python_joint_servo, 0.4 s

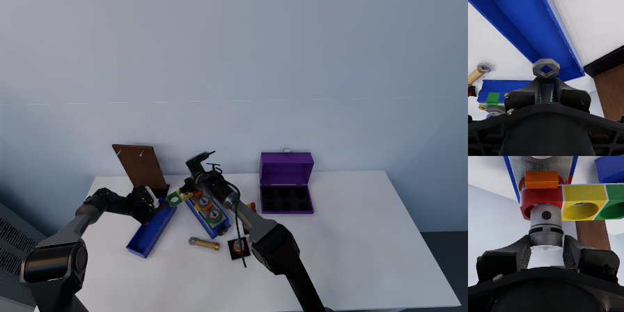R joints 38 136 -123 1 36 2, 501 98 154, 57 44 -69, -59 80 3, 36. L joints 9 105 -67 -40 49 86, 394 247 105, 29 -42 -86, 80 59 -1, 18. Camera -60 -53 916, 67 -2 -74, -3 -100 0
right.servo_j([0.662, 2.365, -2.147, 0.018, 0.631, 0.041])
right.gripper.move(0.036)
left.servo_j([0.156, 1.827, -1.163, -0.699, 0.853, 1.500])
left.gripper.move(0.018)

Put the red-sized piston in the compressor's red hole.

right.servo_j([0.655, 2.409, -2.214, 0.017, 0.695, 0.044])
right.gripper.move(0.024)
left.servo_j([0.167, 1.850, -1.201, -0.694, 0.908, 1.481])
left.gripper.move(0.000)
